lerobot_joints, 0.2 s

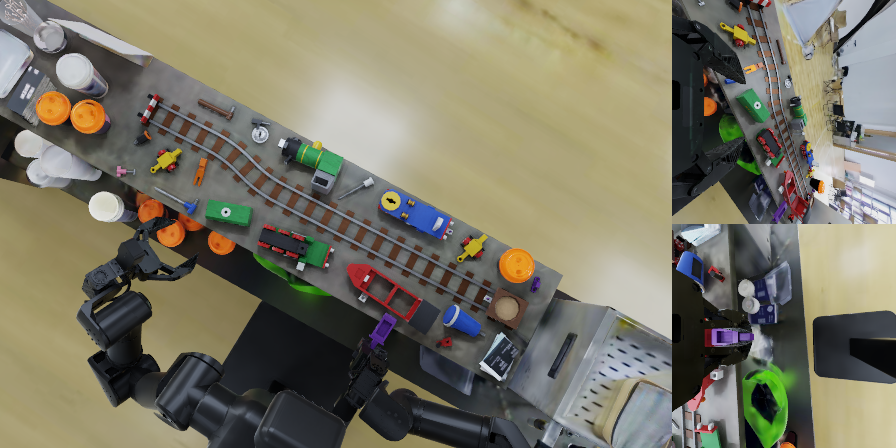R joints -110 -45 121 -155 21 24 75, 255 -95 28, 23 -1 -97, 2 100 -1, 14. L joints 25 25 71 -151 -5 76 -95, 264 442 148, 74 -31 -60, -37 -93 3, 95. Camera 389 102 1438, 6 4 -100, 52 -85 0
{"right_j1.pos": -110.0, "right_j2.pos": -44.8, "right_j3.pos": 121.4, "right_j4.pos": -155.4, "right_j5.pos": 21.2, "right_j6.pos": 24.1, "right_j7.pos": 75.1, "right_grip.pos": 15, "left_j1.pos": 24.6, "left_j2.pos": 25.0, "left_j3.pos": 71.0, "left_j4.pos": -151.5, "left_j5.pos": -4.6, "left_j6.pos": 75.6, "left_j7.pos": -95.1, "left_grip.pos": 100}

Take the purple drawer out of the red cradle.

{"right_j1.pos": -112.5, "right_j2.pos": -45.5, "right_j3.pos": 115.6, "right_j4.pos": -159.3, "right_j5.pos": 15.6, "right_j6.pos": 24.8, "right_j7.pos": 77.5, "right_grip.pos": 0, "left_j1.pos": 24.6, "left_j2.pos": 25.0, "left_j3.pos": 71.0, "left_j4.pos": -151.5, "left_j5.pos": -4.6, "left_j6.pos": 75.6, "left_j7.pos": -95.1, "left_grip.pos": 100}
